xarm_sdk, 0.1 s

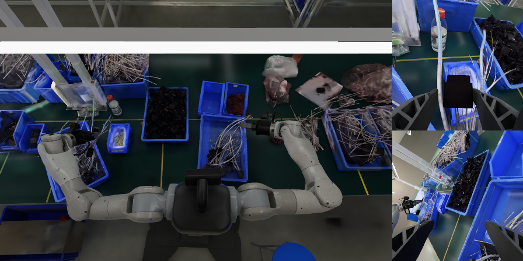R 412 -232 299, 36 85 -37, 35 -50 -79, 71. L 421 574 222, 63 -34 -70, -24 -94 24, 42. Camera -140 41 1283, 47 -3 -88, -3 -100 2
right.set_servo_cartesian([411.6, -232.2, 298.7, -115.2, -28.8, -10.2])
right.set_gripper_position(728)
left.set_servo_cartesian([421.4, 573.7, 221.8, 161.5, -42.1, -1.7])
left.set_gripper_position(432)

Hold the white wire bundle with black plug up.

right.set_servo_cartesian([407.3, -182.7, 293.2, -117.7, -27.6, -11.5])
right.set_gripper_position(676)
left.set_servo_cartesian([453.4, 521.6, 231.5, 158.9, -45.8, -5.9])
left.set_gripper_position(0)
